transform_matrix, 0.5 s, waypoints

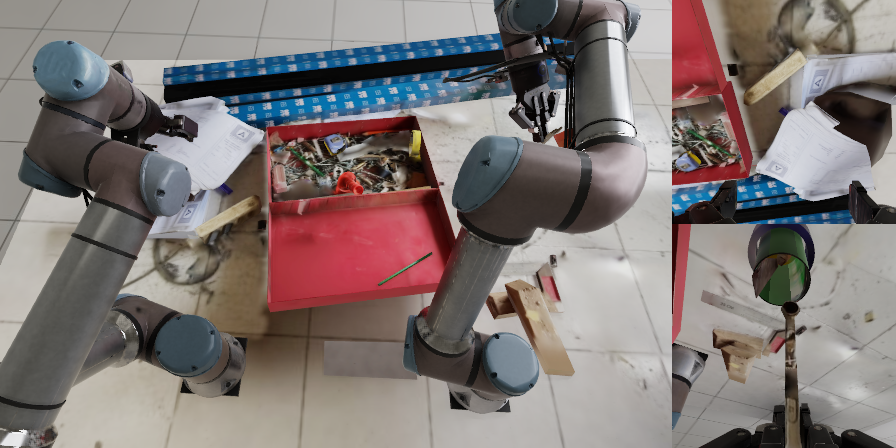R 486 -423 340, -60 -39 -70, 54 -84 1, 14. L 371 388 410, 46 2 -89, -1 100 2, 88. Camera -168 24 1023, 50 2 -87, 5 -100 1
right matrix: 0.593 0.537 -0.599 0.486 0.366 -0.843 -0.394 -0.423 -0.717 0.014 -0.697 0.340; gripper: 0.014
left matrix: -0.888 -0.008 0.461 0.371 0.000 1.000 0.018 0.388 -0.461 0.016 -0.887 0.410; gripper: 0.088

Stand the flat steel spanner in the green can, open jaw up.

right matrix: 0.672 0.221 -0.707 0.506 0.145 -0.975 -0.167 -0.406 -0.727 0.010 -0.687 0.216; gripper: 0.000
